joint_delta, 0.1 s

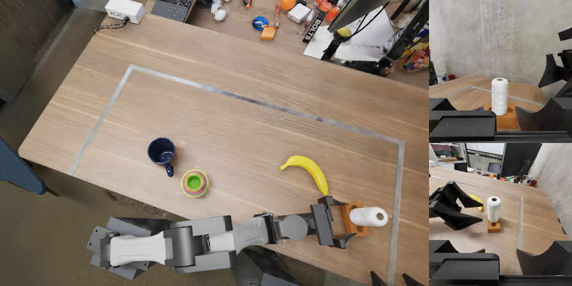R joints -79 86 54 -59 -61 -97, 173 -463 99, 86 18 -49, 26 -96 10, 74. L joints -64 144 87 65 1 0, 286 -350 81, 41 -90 14, -91 -42 1, 74. Camera 160 2 770, 30 10 -95, 32 -95 0

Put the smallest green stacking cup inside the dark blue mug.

L510305296478468485500
